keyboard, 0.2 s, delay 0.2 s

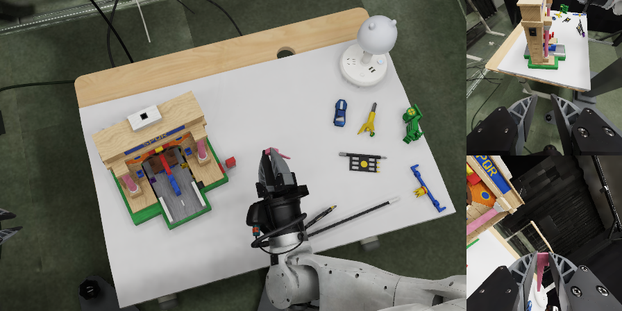R 77 986 331, -20 -9 98, 56 -83 4, 19. L -431 1009 200, 55 78 30, 48 0 -88, 24. Camera 1230, 0 95 32, 100 0 0

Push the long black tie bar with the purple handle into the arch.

R> a25 r15 s1 i7 q3 l3 x19
